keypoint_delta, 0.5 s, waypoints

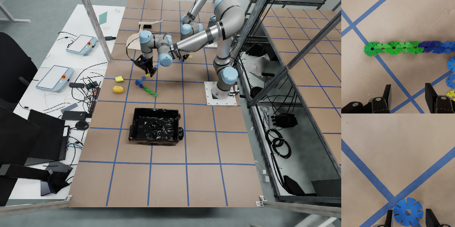R 155 993 1150, -1 100 0, -76 -1 65, 43. L -126 843 799, 0 100 0, -81 0 58, 44. Camera 1018, 4 88 48, 100 -5 0

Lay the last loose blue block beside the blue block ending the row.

R500514501497500503504500497 L500500500504500497496500503
